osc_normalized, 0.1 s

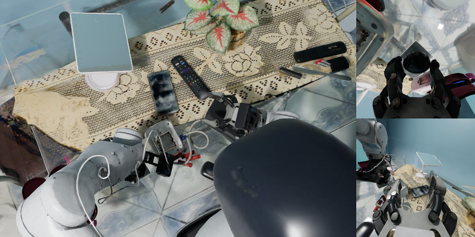R 414 -123 199, 67 73 16, 70 -69 22, 73. L 390 138 32, 0 -1 -100, -76 65 -1, 65. Camera 116 134 1200, 29 -16 -94, -49 -87 0

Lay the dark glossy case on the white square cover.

[0.000, 0.000, 0.000, 0.000, 0.000, 0.000, -0.23, -0.002, 0.003, -0.020, 0.003, 0.002, 0.001, 0.59]
